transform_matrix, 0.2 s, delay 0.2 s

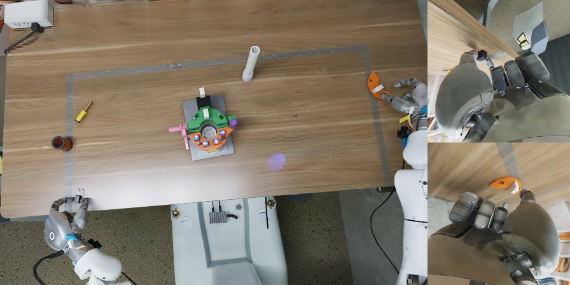R 580 -563 63, 46 18 -87, -39 92 -1, 40, tips -58 -135 237, -56 -184 236, -27 -142 136, -6 -143 132, 16 -145 128. L 350 464 16, 50 -3 -87, 12 99 3, 27, tips -48 150 226, -47 186 227, -21 153 128, -1 156 123, 20 157 118. Camera 347 29 888, 16 -2 -99, -11 -99 0
right matrix: -0.796 -0.395 0.459 0.580 -0.349 0.919 0.185 -0.563 -0.495 -0.013 -0.869 0.063; gripper: 0.040; thumb: -0.058 -0.135 0.237; index: -0.056 -0.184 0.236; middle: -0.027 -0.142 0.136; ring: -0.006 -0.143 0.132; little: 0.016 -0.145 0.128
left matrix: -0.859 0.120 0.498 0.350 0.118 0.992 -0.034 0.464 -0.498 0.029 -0.867 0.016; gripper: 0.027; thumb: -0.048 0.150 0.226; index: -0.047 0.186 0.227; middle: -0.021 0.153 0.128; ring: -0.001 0.156 0.123; little: 0.020 0.157 0.118

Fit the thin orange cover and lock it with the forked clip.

right matrix: -0.796 -0.396 0.458 0.580 -0.351 0.918 0.185 -0.563 -0.494 -0.013 -0.869 0.063; gripper: 0.043; index: -0.056 -0.184 0.235
left matrix: -0.858 0.120 0.499 0.354 0.119 0.992 -0.036 0.462 -0.500 0.029 -0.866 0.011; thumb: -0.048 0.151 0.226; index: -0.047 0.185 0.226
